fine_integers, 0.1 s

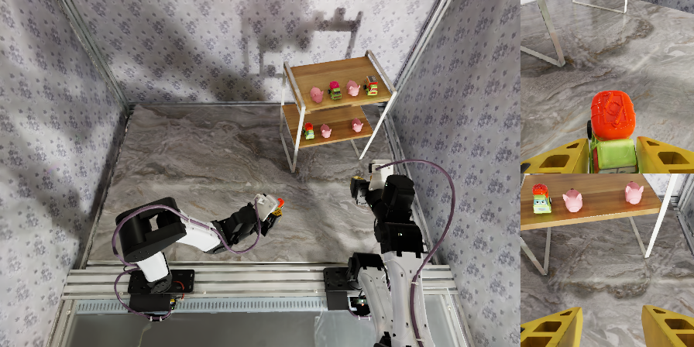R 234 -308 237, 87 2 -49, 2 -100 0, 38. L 214 -52 85, 61 -69 -39, -74 -67 2, 29. Camera -167 0 959, 51 -1 -86, -1 -100 0
23449,-30827,23745,-27014,-296,-15762,3842,21385,-5192,8535,21019,-9106,13790,2893

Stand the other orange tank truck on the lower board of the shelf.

23451,-30827,23742,-27020,-309,-15762,3936,22478,-6184,7979,22749,-8151,13950,1858
